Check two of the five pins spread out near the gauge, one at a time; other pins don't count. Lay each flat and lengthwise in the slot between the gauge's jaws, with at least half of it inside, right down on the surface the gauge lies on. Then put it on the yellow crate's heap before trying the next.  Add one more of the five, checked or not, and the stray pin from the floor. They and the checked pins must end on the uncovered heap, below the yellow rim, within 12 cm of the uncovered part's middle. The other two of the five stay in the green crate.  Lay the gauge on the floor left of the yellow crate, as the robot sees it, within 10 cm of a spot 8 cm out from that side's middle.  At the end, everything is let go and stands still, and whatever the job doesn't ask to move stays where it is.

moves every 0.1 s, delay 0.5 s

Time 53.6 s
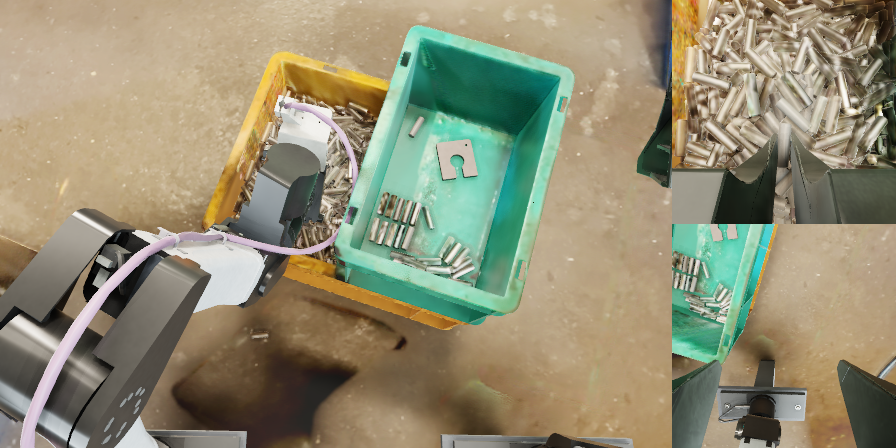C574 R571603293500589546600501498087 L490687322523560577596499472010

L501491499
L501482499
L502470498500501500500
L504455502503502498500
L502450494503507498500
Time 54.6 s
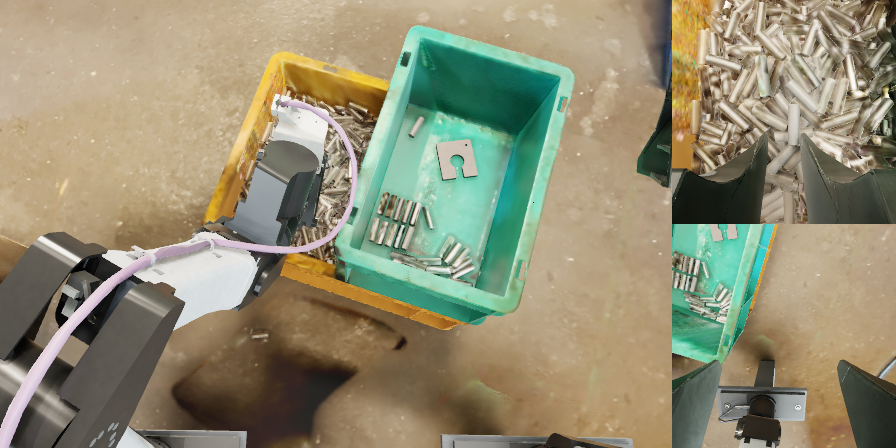C574 R571603293500589546600501498087 L487683318519564574596502473024

L492496445495538504507
L494506450496538504500
L496519457496537503500
L497527461496537502500
L498542466495538501500
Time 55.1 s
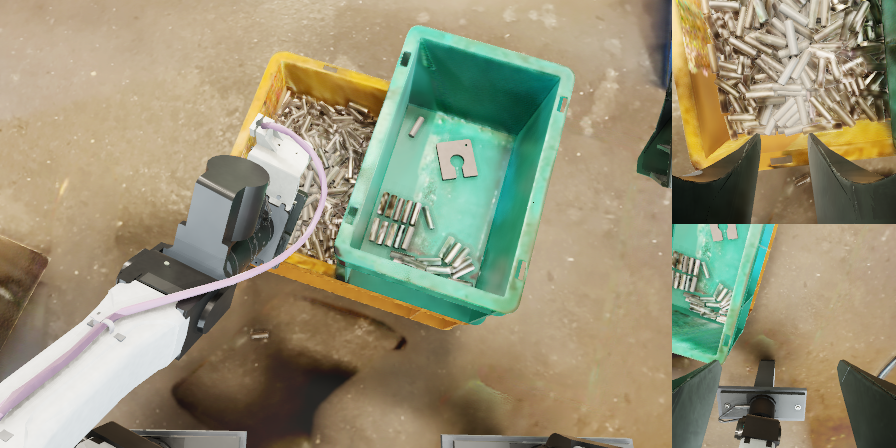C574 R571603293500589546600501498087 L478672299530575559587504450037

L499555467493540501500
L499564468494539501500
L500563472496537500500
L502553476498531499500
L502545479499525498500
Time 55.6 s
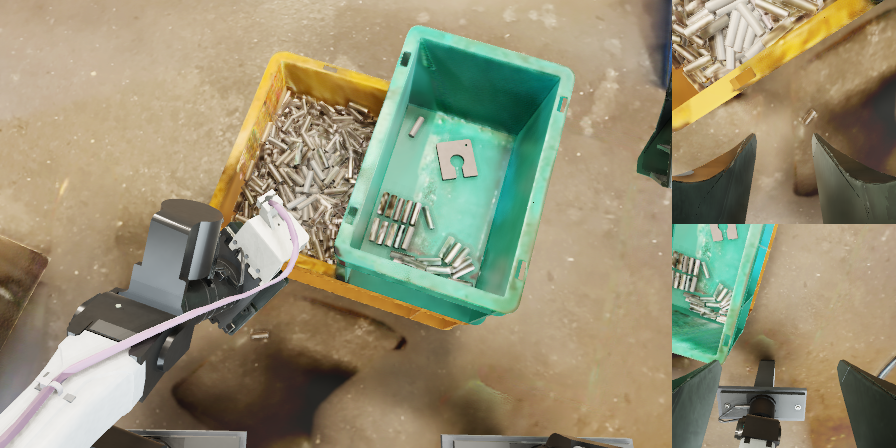C574 R571603293500589546600501498087 L471679281543583535559503420042

L503533485501518497500
L504528489501512497500
L505521493500507496500
L505517494499505496500
L506512496498503496500
